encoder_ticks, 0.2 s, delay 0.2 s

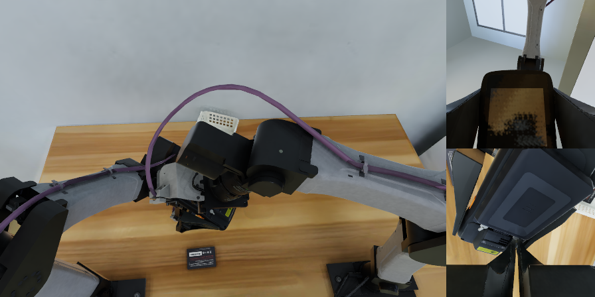R joints 70 107 111 -72 3 -24, 157 39 226, 18 35 -92, 98 3 21, 2. L joints -32 91 43 -20 82 -114, 136 41 195, -48 -87 -13, 88 -48 -3, 75. Camera -47 72 742, 52 -7 -85, -8 -100 4
2849,3261,3315,1234,2085,1775,2,1683,3081,2532,1819,2980,755,75

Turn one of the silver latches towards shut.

2870,3243,3287,1238,2101,1575,0,1682,3080,2527,1825,2989,756,34
